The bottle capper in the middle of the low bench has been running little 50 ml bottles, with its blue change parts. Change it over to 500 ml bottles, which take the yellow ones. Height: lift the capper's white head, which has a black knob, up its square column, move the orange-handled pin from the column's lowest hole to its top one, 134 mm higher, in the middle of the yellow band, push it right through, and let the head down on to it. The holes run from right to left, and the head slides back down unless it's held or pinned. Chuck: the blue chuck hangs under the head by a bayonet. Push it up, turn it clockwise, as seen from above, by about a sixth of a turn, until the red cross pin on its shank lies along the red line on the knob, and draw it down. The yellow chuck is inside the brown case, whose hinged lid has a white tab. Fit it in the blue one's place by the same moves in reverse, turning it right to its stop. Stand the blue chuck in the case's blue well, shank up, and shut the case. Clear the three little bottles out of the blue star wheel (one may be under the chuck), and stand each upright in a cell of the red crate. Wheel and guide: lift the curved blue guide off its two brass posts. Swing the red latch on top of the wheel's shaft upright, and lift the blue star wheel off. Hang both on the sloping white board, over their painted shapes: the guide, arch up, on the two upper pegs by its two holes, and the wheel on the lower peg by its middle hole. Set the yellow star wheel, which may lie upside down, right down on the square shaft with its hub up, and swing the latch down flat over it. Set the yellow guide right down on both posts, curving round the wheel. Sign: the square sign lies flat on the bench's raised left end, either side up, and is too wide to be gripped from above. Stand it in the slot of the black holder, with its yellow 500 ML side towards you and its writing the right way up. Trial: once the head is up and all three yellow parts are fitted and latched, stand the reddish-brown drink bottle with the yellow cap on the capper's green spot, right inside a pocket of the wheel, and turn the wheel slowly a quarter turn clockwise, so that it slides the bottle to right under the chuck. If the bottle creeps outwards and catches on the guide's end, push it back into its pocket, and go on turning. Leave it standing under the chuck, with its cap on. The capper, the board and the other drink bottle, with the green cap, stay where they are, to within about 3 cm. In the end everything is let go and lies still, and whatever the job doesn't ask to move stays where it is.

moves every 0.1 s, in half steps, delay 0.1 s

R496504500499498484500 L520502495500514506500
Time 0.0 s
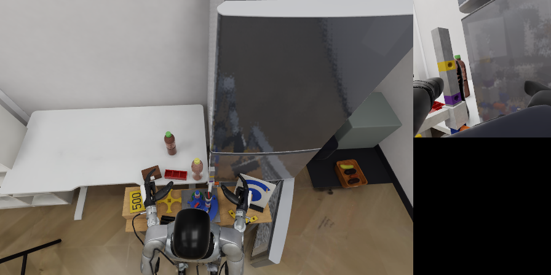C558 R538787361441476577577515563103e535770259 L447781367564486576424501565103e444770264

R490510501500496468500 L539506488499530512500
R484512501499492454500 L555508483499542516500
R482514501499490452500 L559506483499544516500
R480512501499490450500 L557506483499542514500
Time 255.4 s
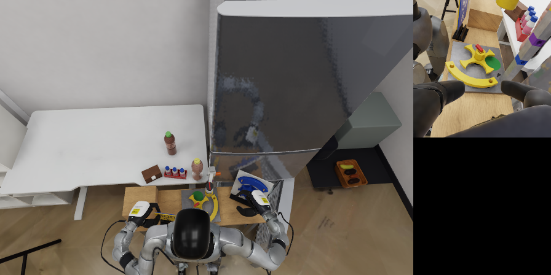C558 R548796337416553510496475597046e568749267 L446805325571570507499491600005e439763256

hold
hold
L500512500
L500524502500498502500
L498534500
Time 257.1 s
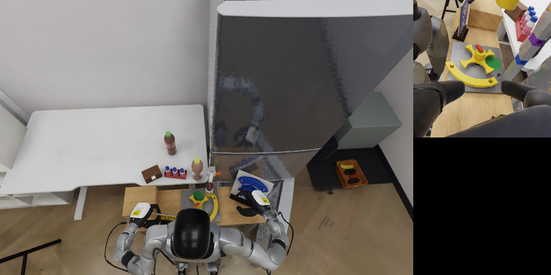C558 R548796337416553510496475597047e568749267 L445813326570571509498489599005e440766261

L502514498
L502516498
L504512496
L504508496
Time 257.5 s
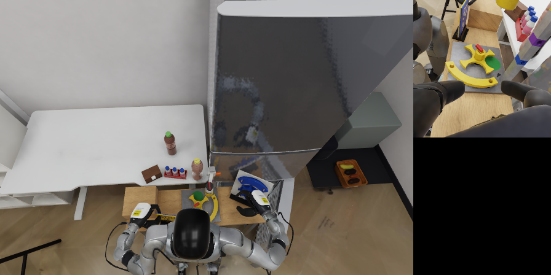C558 R548796337416553510496475597047e568749267 L445814326570571509498489599005e439767262

L504504498
L502504498
L502504498
L502504498
L502504498
L502504498
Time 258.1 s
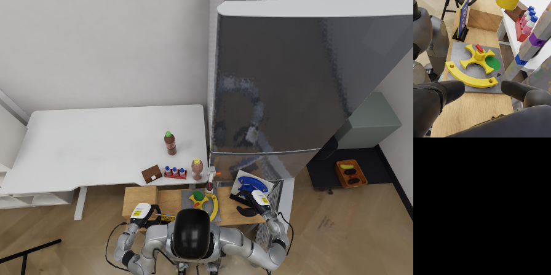C558 R548796337416553510496475597047e568749267 L445815326570571509498490599005e440767262

hold
hold
hold
L500506500
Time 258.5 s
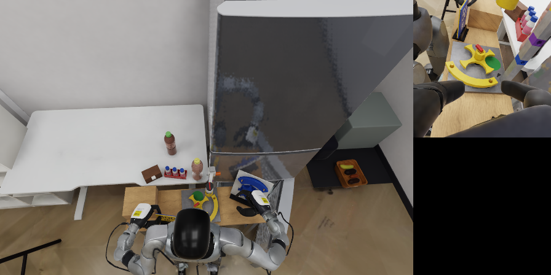C558 R548796337416553510496475597047e568749267 L445815325570571508498490599005e440767262

L500512500
L500512498
L500514498
L500514498
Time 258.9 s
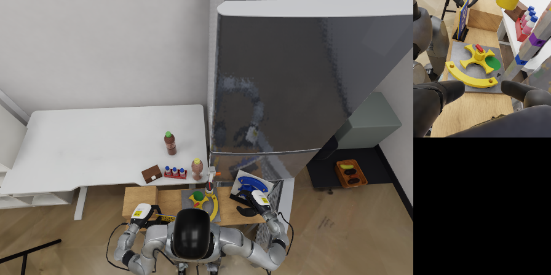C558 R548796337416553510496475597047e568749267 L445817326570571508498490599005e440768263

L502512498
L500508498e494494494
L500504498e494492492
L502504498
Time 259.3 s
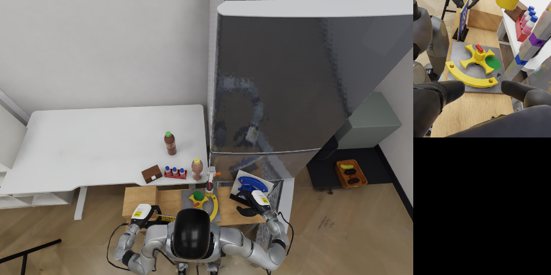C558 R548796337416553510496475597047e568749267 L445818326570571509498489599005e439768264

L502504498
L502504498
L502504498
L500504498
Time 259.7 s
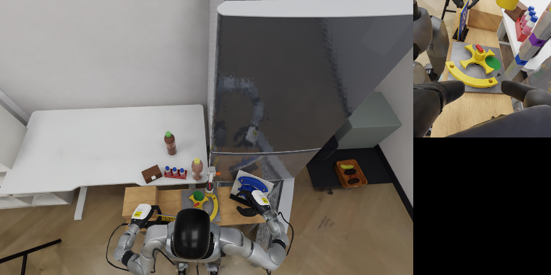C558 R548796337416553510496475597047e568749267 L445818326570571509498489599005e439767263

L500504498
L500502498
L500500500
hold
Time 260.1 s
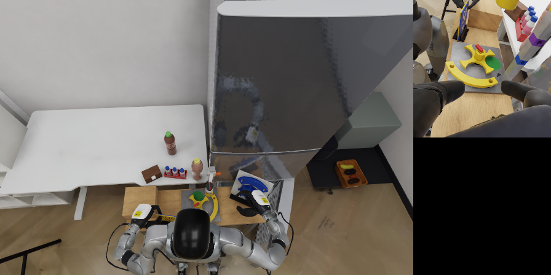C558 R548796337416553510496475597047e568749267 L445818326570571509498489599005e438767263

hold
hold
hold
hold
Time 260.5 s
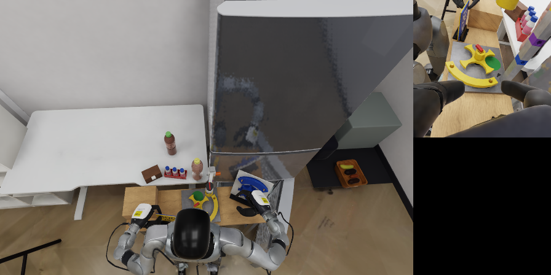C558 R548796337416553510496475597047e568749267 L445818326570571509498490599005e438767263

hold
hold
hold
L500500500502500500534
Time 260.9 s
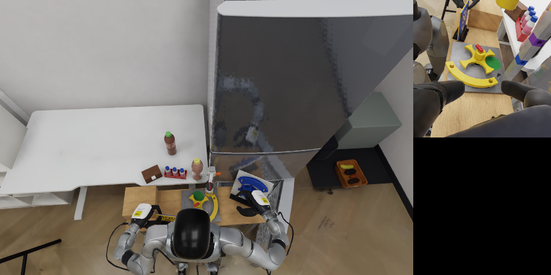C558 R548796337416553510496475597047e568749267 L445818326570571508498490599006e439767263

L500500500502500500534
L500500498502500500520
L496498502502498500506
L496496504
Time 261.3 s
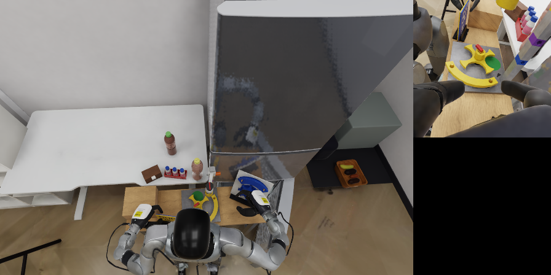C558 R548796337416553510496475597047e568749267 L446818325570571508499490599026e438767263

hold
hold
L480474503
L464448502
L477418511504498492540
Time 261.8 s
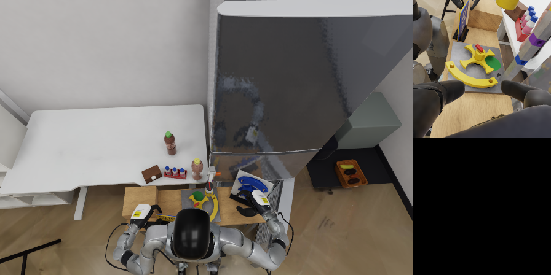C558 R548796337416553510496475597047e568749267 L443817325569571508498490600026e438766262

L503402520507498484540
L528412541507498480540
L539430558505500480532
L546448566501502482521
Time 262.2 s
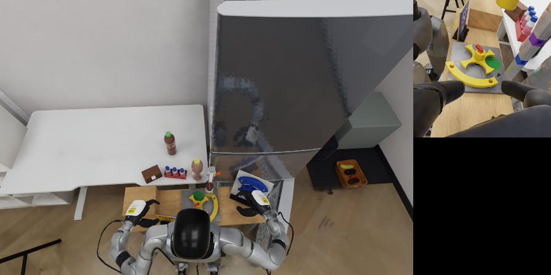C558 R548796337416553510496475597047e568749267 L443803329574566511496489599077e435762258

L532468542499502488509
L530470542497502490500
L533466550497504488500
L540458564497506486500
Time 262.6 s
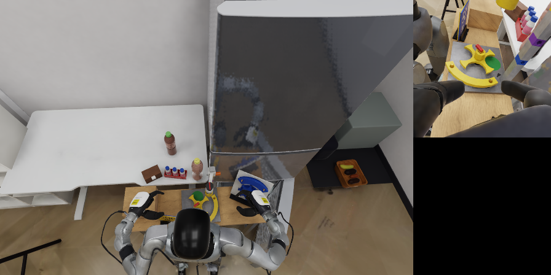C558 R548796337416553510496475597047e568749267 L449797338579560510495489599088e434763260

L528472541497504490500e483502525
L530474540496506492500e484502529
L535472550496506492500
L542462568497508490500
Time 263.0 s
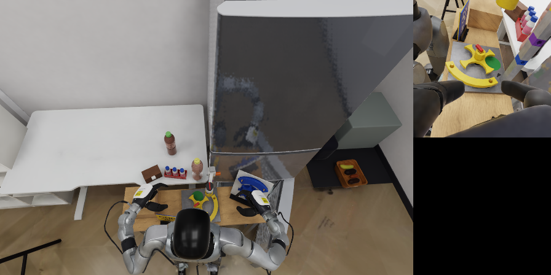C558 R548796337416553510496475597047e568749267 L454791346583556507497491600088e432765266

L528476543496506492500
L528480543496506494500
L533476550496508494500
L540470566496510492500
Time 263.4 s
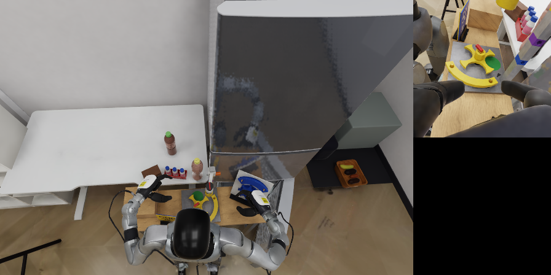C558 R548796337416553510496475597047e568749267 L460787356586551504500493600088e430766274

L526484543494506496500
L524488543494506494500
L529482554494508496500
L536474572496510494500
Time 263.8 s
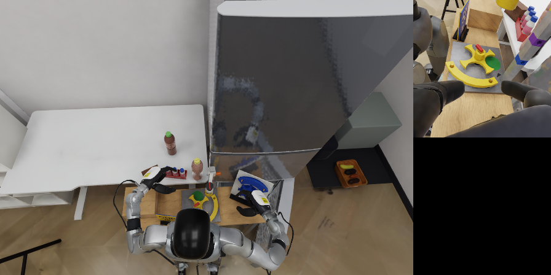C558 R548796337416553510496475597047e568749267 L465783365588548499503495600089e429767285

L525486547494506498500
L523494547494506498500
L525490557496508500500
L528486569496508500500
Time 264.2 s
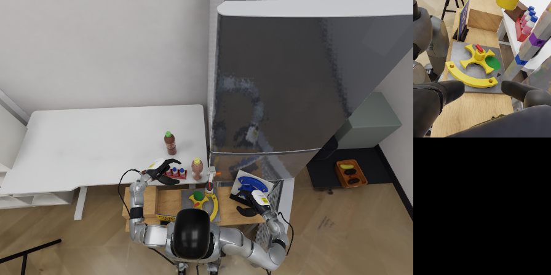C558 R548796337416553510496475597047e568749267 L470779374590544495507498600089e430766296

L521494551496508502500
L526504531498506502500
L533506518
L537502516
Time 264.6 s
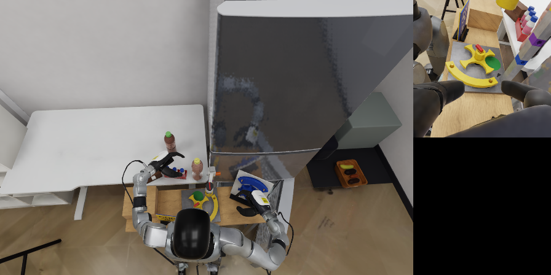C558 R548796337416553510496475597047e568749267 L474780382590542490510501599089e432763306

L533496518504504502500
L527494517
L523494515
L523490513506504504500
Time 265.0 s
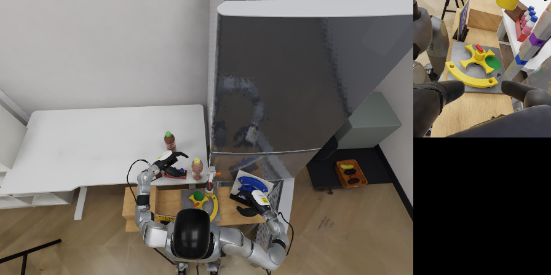C558 R548796337416553510496475597047e568749267 L478782383590541489511502599089e434764308

L523490513506504504500
L523490513506504504500
L521488513506502502500
L515486511506502502500
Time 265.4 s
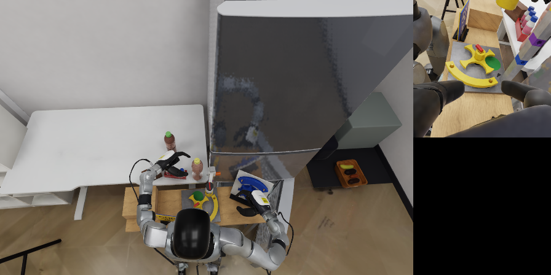C558 R548796337416553510496475597047e568749267 L481783384590541488512503599089e435764309

L511484509506502502500
L508484508506502504500
L508484508506504504500
L508482508506504504500
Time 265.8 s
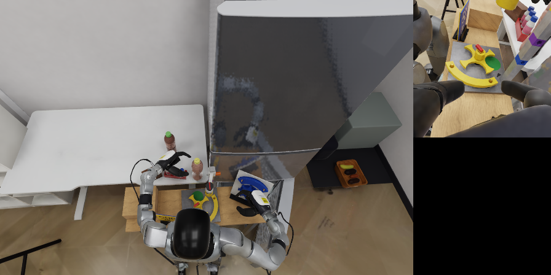C558 R548796337416553510496475597047e568749267 L481783384590541488512502599089e436764309

L506488506
L504494502
hold
hold
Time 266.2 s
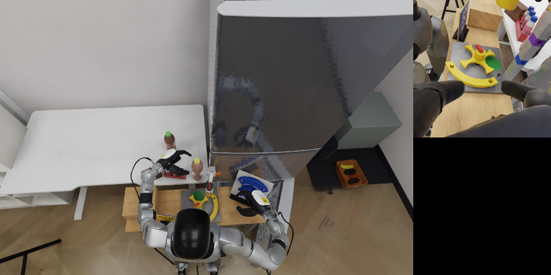C558 R548796337416553510496475597047e568749267 L482781385590543488513501599089e436764310

hold
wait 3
L518506495
L534512492
L532512492
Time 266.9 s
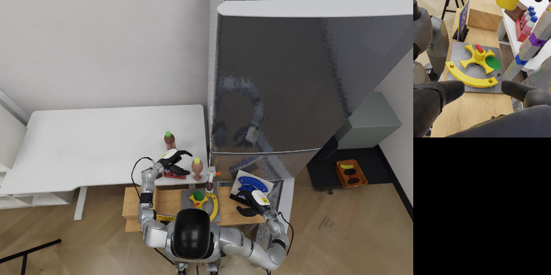C558 R548796337416553510496475597047e568749267 L484781385590543487514500599089e437764310

L524514495
L520516495
L522516493
L514512495
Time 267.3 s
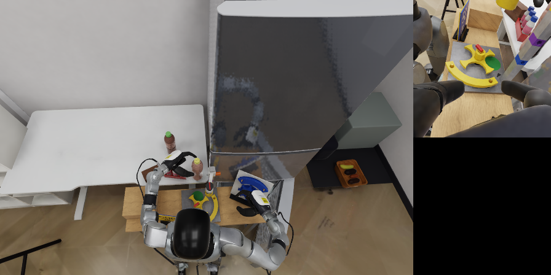C558 R548796337416553510496475597047e568749267 L489783384590543487514500599089e439766309

L510512497
L510512497
L514514495
L514514495
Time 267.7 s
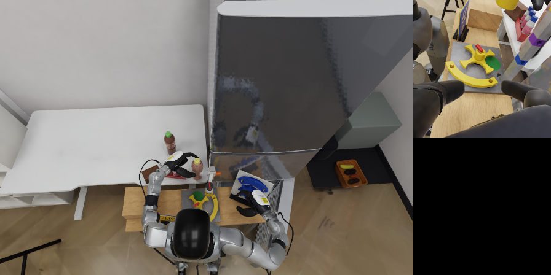C558 R548796337416553510496475597047e568749267 L492784383590543488514499599089e440767309

L514514495
L510512497
L504508498
L500506498
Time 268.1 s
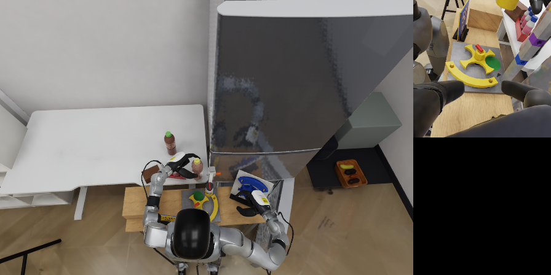C558 R548796337416553510496475597047e568749267 L494785383590543488514500599089e441768308

L500506498
L500506498
L498508498498500500460
L500506500498500500460
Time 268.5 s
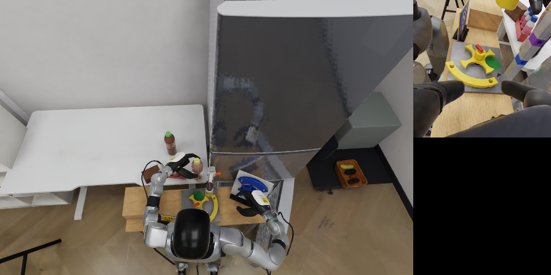C558 R548796337416553510496475597047e568749267 L494785382589543488514500599083e441768308

L500504500498500500460
L500504500498500500460
L500502500498500500460
L500502500498500500460
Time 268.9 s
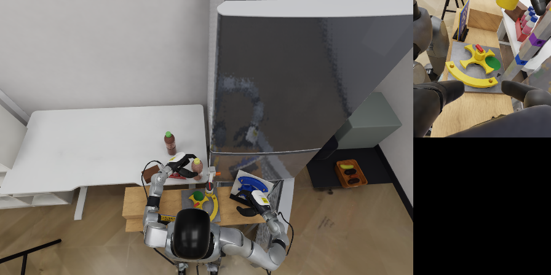C558 R548796337416553510496475597047e568749267 L494785383590543488514500599063e441768308

hold
hold
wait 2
L498476494
L497452488500502500490
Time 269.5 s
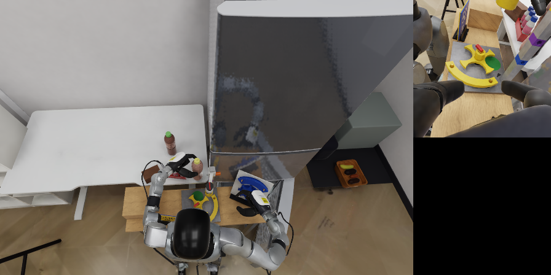C558 R548796337416553510496475597047e568749267 L494785383589543488513500599063e441768308

L488430471502506498490
L482412463508510494490
L476400455513512489490
L473402449517512489490
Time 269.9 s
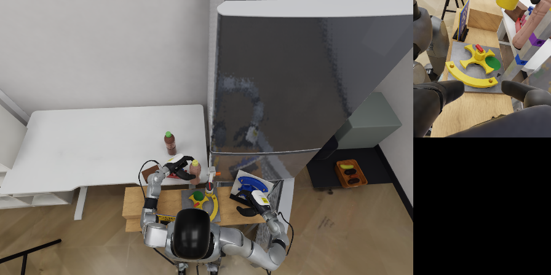C558 R548796337416553510496475597047e568749267 L491780376588543482517507598063e438767306

L469422442520512493490
L465438438524510497490
L476452461522506497490
L496474460520502501490
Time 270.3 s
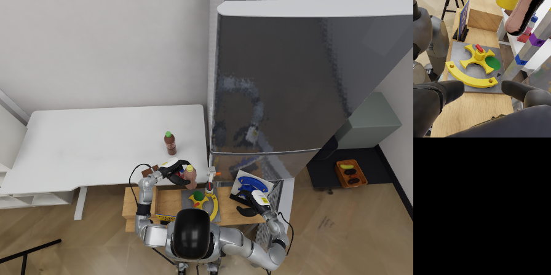C558 R548796337416553510496475597048e568749267 L485773365588543478523503597063e433768299

L512494455516498505490
L532516458510492505490
L545528480506488504490
L538514498508490500490
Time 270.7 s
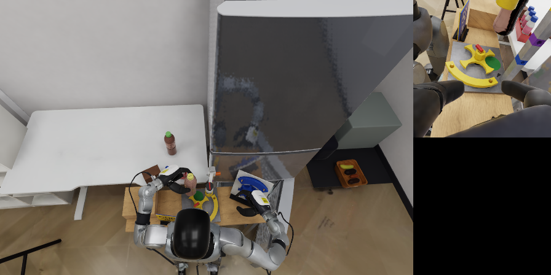C558 R548796337416553510496475597048e568749267 L487777356587546479522503597063e434770290

L534526504508492500490
L535534510510492495490
L541542510508492494490
L532540506508496496490
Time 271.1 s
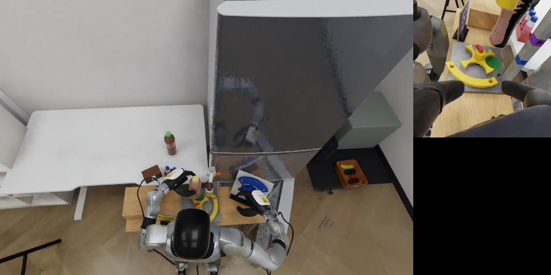C558 R548796337416553510496475597048e568749267 L493785356588545484516504599063e438772286

L522530507510498495490
L516520505512500495490
L514510505512500495490
L514502503512500495490
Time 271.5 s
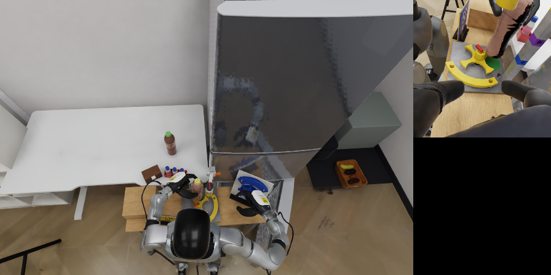C558 R548796337416553510496475597048e568749267 L495794357588545486513505599063e440773283

L514498503510502495490
L516496501510502495490
L516496501510502495490
L516496501510502495490
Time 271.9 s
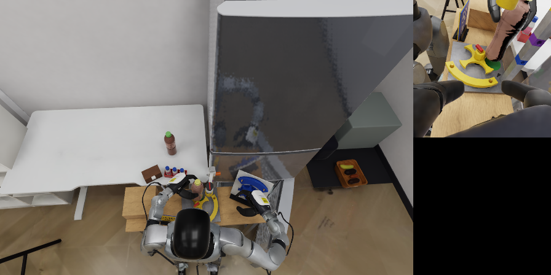C558 R548796337416553510496475597048e568749267 L495797357588545487512505599063e441773283

L516494501510504495490
L514488501510504493490
L516482501510504493490
L514478501510502493490
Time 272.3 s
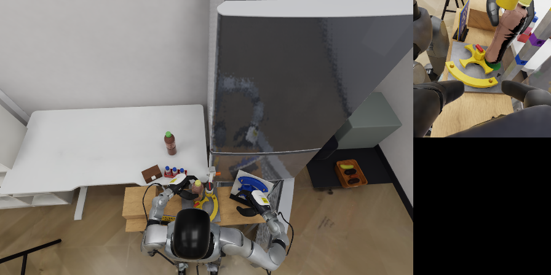C558 R548796337416553510496475597048e568749267 L495800357588545487512504599063e441773283

L514478501508502496490
L514476501508502496490
L514478501508502496490
L510480501508502496490
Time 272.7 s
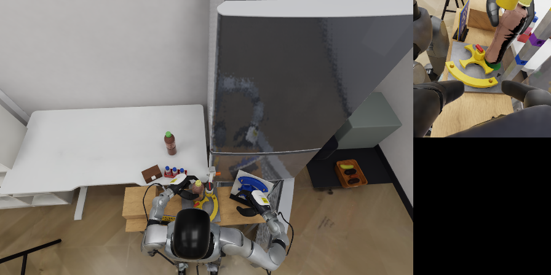C558 R548796337416553510496475597048e568749267 L496799357589545487513504599063e441773283

L506484502506502496490
L504488502
L502490502
L500492502
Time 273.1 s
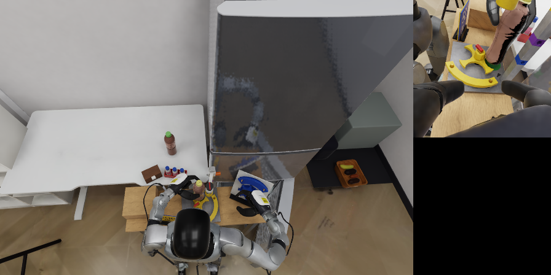C558 R548796337416553510496475597048e568749267 L497798357589544487514501599063e441774283

L500496502
hold
hold
hold
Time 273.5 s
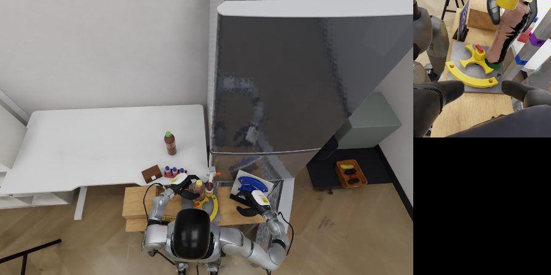C558 R548796337416553510496475597048e568749267 L497797357589543487514501599063e441774283

hold
L502514504
L504526506498500502490
L502534504
L500534498
L500526494
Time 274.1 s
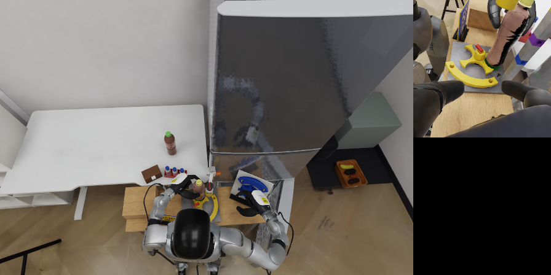C558 R548796337416553510496475597048e568749267 L497800358590543488513501599063e442774284

L496516496
L492510496
L488510497
L486508499
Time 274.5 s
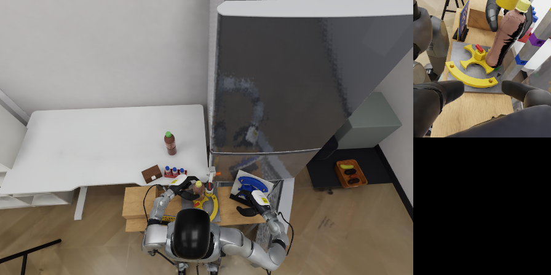C558 R548796337416553510496475597048e568749267 L496803358589543487513501599063e441774284

L488514497
L492518496
L494516496
L494512496
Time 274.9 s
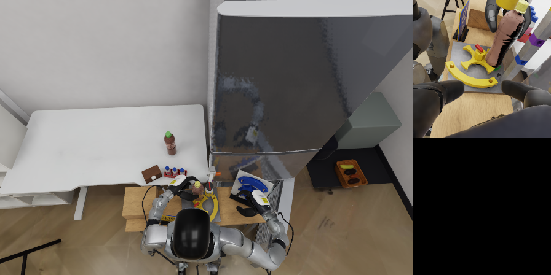C558 R548796337416553510496475597048e568749267 L495804358590543488513500599063e441773284

L496508496
L496508496
L496508496
L496508496
L498506496
